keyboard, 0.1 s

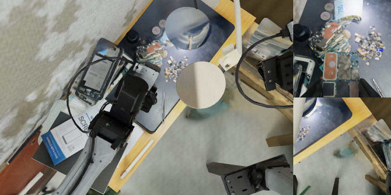R 302 649 203, -14 87 46, 95 -1 31, 98. L -6 825 203, 28 68 68, 90 6 -44, 41. Camera 960, 0 98 18, 100 0 0

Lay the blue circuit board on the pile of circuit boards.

L> a1 r2 w12 e2 x11
